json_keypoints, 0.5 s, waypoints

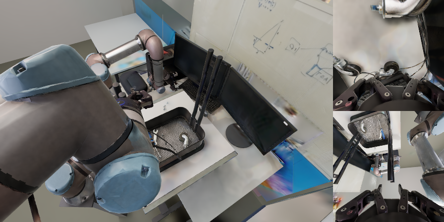R 313 -197 590, -27 85 -46, -95 -30 0, 55. L 529 700 -314, 58 2 -81, 3 100 5, 80. Camera 438 -502 941, -1 58 -81, 100 2 0
{"right": {"points": [345.1, -299.0, 644.6, 348.3, -185.8, 589.8, 276.7, -208.7, 589.9]}, "left": {"points": [459.0, 696.7, -217.0, 530.7, 749.7, -311.7, 527.7, 649.6, -316.9]}}

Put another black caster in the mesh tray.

{"right": {"points": [345.1, -299.1, 644.4, 348.3, -186.0, 589.8, 277.0, -208.6, 589.8]}, "left": {"points": [466.3, 706.6, -255.8, 540.0, 750.7, -353.4, 532.5, 650.8, -352.9]}}
